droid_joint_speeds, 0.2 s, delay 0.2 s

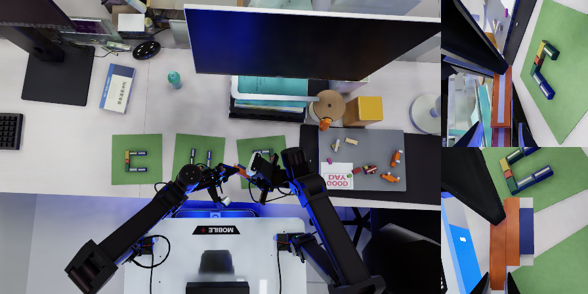R joints 16 80 58 -49 -42 -35, 246 -117 132, 1 70 -71, 85 -39 -37, 11. L joints -44 92 47 20 28 96, 268 -64 137, 22 -90 -37, -26 31 -91, 27. Camera 273 4 958, 9 -3 -100, -1 -100 3

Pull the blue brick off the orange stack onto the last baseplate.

[0.00, 0.00, 0.00, 0.00, 0.00, 0.00, 1.00, -0.03, 0.05, 0.02, 0.03, -0.02, -0.01, 0.69]
